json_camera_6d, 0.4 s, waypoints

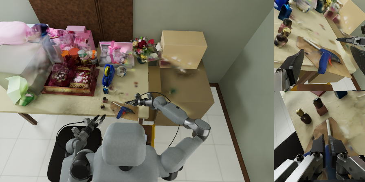R -88 99 1375, -87 5 49, 44 -35 83, 10. L -268 188 1246, 48 -55 68, 76 -13 -64, 72. Camera 1284, 2 -56 -83
{"right": {"position": [-0.088, 0.099, 1.375], "rotation": [-0.218, -0.934, -0.284, 0.440, -0.353, 0.825], "gripper": 0.010}, "left": {"position": [-0.268, 0.188, 1.246], "rotation": [-0.440, -0.825, -0.354, 0.758, -0.130, -0.639], "gripper": 0.072}}

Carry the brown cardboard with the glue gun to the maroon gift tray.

{"right": {"position": [-0.039, 0.167, 1.334], "rotation": [0.232, -0.972, -0.031, 0.390, 0.064, 0.919], "gripper": 0.020}, "left": {"position": [-0.195, 0.232, 1.284], "rotation": [-0.663, -0.748, -0.032, 0.454, -0.367, -0.812], "gripper": 0.048}}
